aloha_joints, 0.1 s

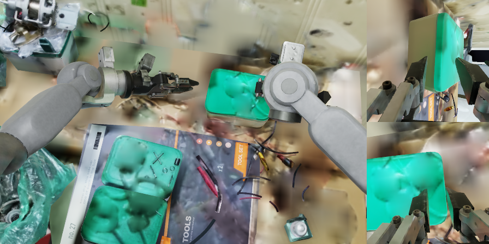R joints -8 55 -27 90 119 -36 77, 620 -168 134, 48 -6 -88, -13 -99 0, 24. L joints -1 -63 59 -43 -121 41 29, 650 28 87, 27 -87 -41, -6 -44 90, 34. Camera 115 16 1010, 42 3 -91, 6 -100 0
[-0.016, -1.106, 1.027, -0.751, -2.116, 0.720, 0.500, 0.39, -0.148, 0.960, -0.472, 1.577, 2.070, -0.623, 1.352, 0.27]

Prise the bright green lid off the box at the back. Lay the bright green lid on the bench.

[-0.018, -1.202, 1.081, -0.623, -2.128, 0.724, 0.579, 0.39, -0.101, 0.963, -0.574, 1.497, 2.059, -0.582, 1.259, 0.06]
